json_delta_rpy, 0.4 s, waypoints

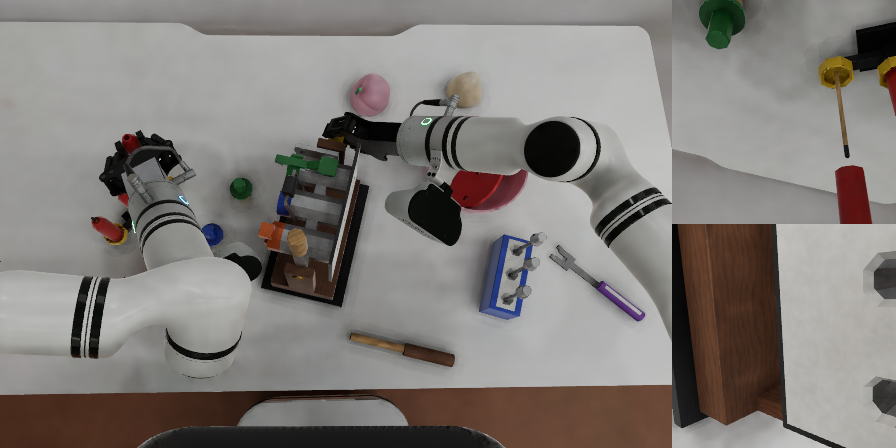R 461 -21 115, 37 62 -69, 17 69 70, 20. L 417 232 173, 71 42 -56, -51 86 0, 21. Camera 149 3 782, 27 -3 -96, -1 -100 3

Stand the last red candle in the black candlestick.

{"right": {"position": {"x": -0.1, "y": -0.6, "z": 0.0}, "rotation": {"roll": 0.0, "pitch": 0.1, "yaw": 0.4}, "grip": 0.00}, "left": {"position": {"x": 0.0, "y": 0.0, "z": -35.0}, "rotation": {"roll": 0.0, "pitch": 0.1, "yaw": -0.2}, "grip": 0.00}}
